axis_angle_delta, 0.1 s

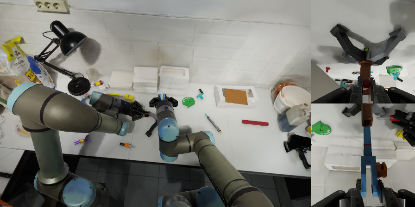R 454 -53 298, 86 9 -50, -11 99 0, 29. L 449 32 126, 6 -87 -50, 99 11 -7, 14. Camera -96 -38 1053, 56 2 -83, 6 -100 2

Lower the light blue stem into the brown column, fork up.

right position: 0.0 0.0 -0.3; gripper: 0.0
left rotation: 0.64 0.58 0.50 0.1; gripper: 0.0
